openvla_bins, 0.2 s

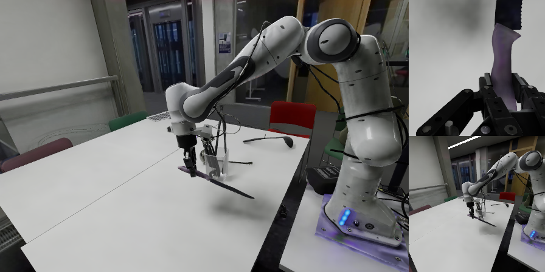R -44 145 789, 17 95 25, -8 27 -96, 29. Camera 657, -5 -91 -41

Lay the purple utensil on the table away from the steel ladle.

126 151 134 131 155 123 0
